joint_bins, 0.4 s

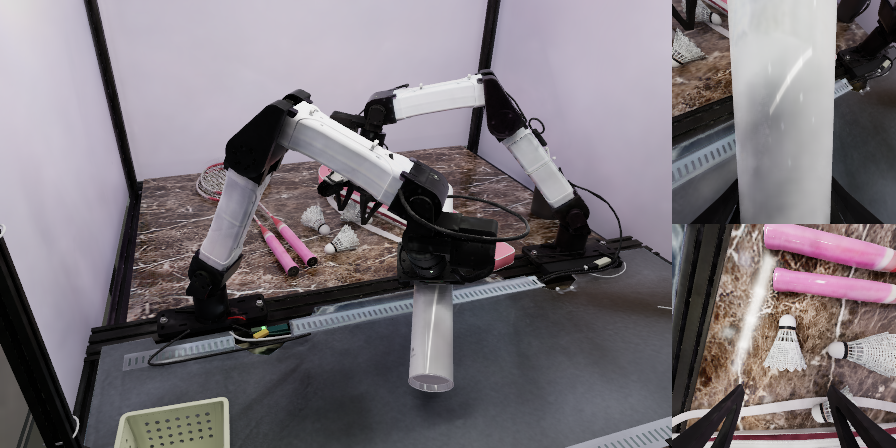R joints 67 132 119 -66 -11 -45, 188 60 91, -10 26 -96, 94 34 -1, 81. L joints -126 115 91 -63 -43 -100, -133 15 125, 52 -43 -74, -47 -87 17, 62. Camera -764 375 618, 84 -24 -49, -28 -96 0

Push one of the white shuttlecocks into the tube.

132 144 120 152 130 133 217 128 128 128 128 128 128 149
